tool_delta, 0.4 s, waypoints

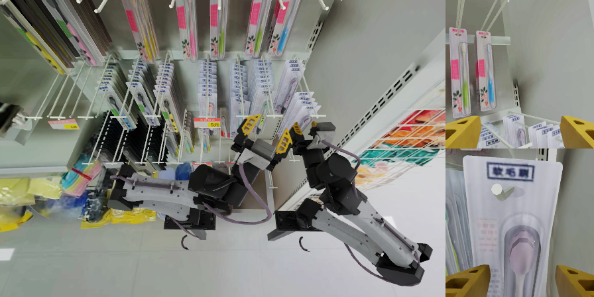R 256 517 374, -6 -9 99, 100 1 6, 49. L 106 369 266, 49 -48 73, 86 13 -49, 60. Camera 1382, 0 87 49, 100 0 0

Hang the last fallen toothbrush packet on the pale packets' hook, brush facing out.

R497498500500499500501 L500500500500500500501
